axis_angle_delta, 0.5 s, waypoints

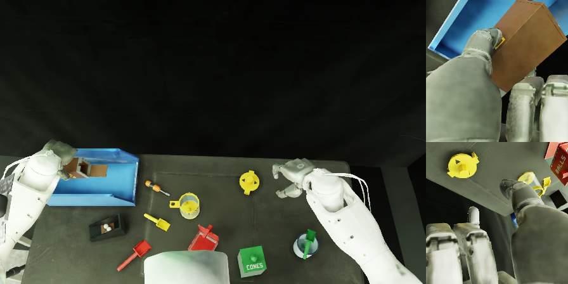R 492 -260 227, 0 20 -98, -100 -5 -1, 41, tips -55 -70 198, -53 -120 197, -28 -80 96, -7 -84 89, 10 -90 78. L 553 444 207, 6 27 -96, 100 0 6, 48, tips -48 66 197, -47 124 198, -26 77 97, -6 78 93, 13 85 83. Camera 68 -38 1311, 47 0 -88, 1 -100 1

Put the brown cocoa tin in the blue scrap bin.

right position: 6.1 3.7 -11.1; rotation: 0.74 -0.04 -0.67 17.5; gripper: 4.2
left position: 2.4 5.3 -6.4; rotation: 0.96 0.27 0.11 12.8; gripper: 3.4; thumb: 0.0 0.0 0.0; index: 0.0 0.0 0.0
